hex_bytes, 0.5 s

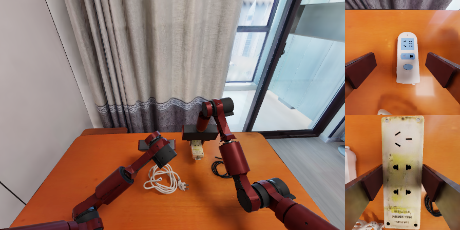R 124 560 567, -1 94 35, 100 0 1, 55. L -66 579 542, 0 81 59, 100 -1 1, 83. Base. Camera 649, 0 56 83, 100 0 0

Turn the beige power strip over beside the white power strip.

7B16F18D07F28017F3D8B85275A6EC7FC8037F8193800800800
